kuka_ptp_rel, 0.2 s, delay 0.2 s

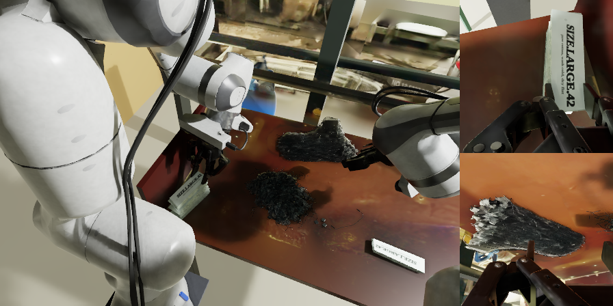R joints 101 -28 -94 -155 19 181 -72, 485 -110 126, 34 47 -82, -80 59 1, 72. L joints -2 4 1 -147 9 120 5, 302 281 78, -51 16 -84, 25 97 3, 35. Camera -119 12 731, 61 25 -75, 37 -93 -1

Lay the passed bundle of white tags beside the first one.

R: PTP_REL {A1 -0.03, A2 -0.03, A3 0.02, A4 0.03, A5 0.24, A6 0.02, A7 -0.33}
R: GRIP(72.0)
L: GRIP(0.0)
